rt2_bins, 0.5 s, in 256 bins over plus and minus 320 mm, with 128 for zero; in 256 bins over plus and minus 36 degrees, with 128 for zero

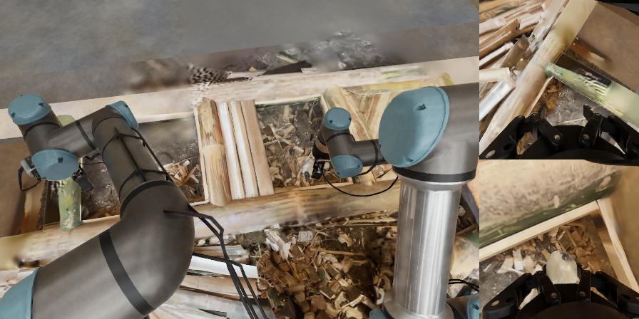R 558 -220 19, -1 0 -100, -81 59 0, 65. L 709 525 212, -3 8 -100, 94 34 -1, 87. Camera 169 238 1041, 45 -18 -87, -37 -93 0

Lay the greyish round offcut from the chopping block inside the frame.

0 128 128 128 128 128 128 2 128 128 128 128 128 128 1
